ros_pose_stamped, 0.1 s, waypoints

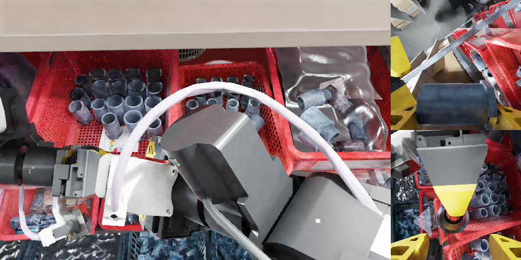R 243 65 236, 51 60 -61, 83 -16 54, 51. L 275 108 193, -2 -98 -18, 55 14 -83, 56. Camera 50 14 616, 58 -2 -82, -3 -100 0
right_pose: {position: {x: 0.2432, y: 0.0648, z: 0.2356}, orientation: {x: -0.622, y: -0.648, z: -0.439, w: 0.025}}
right_gripper: {position: 0.0509}
left_pose: {position: {x: 0.2747, y: 0.1076, z: 0.1933}, orientation: {x: 0.223, y: 0.734, z: -0.616, w: 0.177}}
left_gripper: {position: 0.0560}

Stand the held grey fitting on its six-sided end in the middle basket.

right_pose: {position: {x: 0.2491, y: 0.0768, z: 0.2157}, orientation: {x: -0.650, y: -0.626, z: -0.430, w: 0.021}}
right_gripper: {position: 0.0517}
left_pose: {position: {x: 0.2747, y: 0.1075, z: 0.1929}, orientation: {x: 0.227, y: 0.733, z: -0.615, w: 0.179}}
left_gripper: {position: 0.0460}
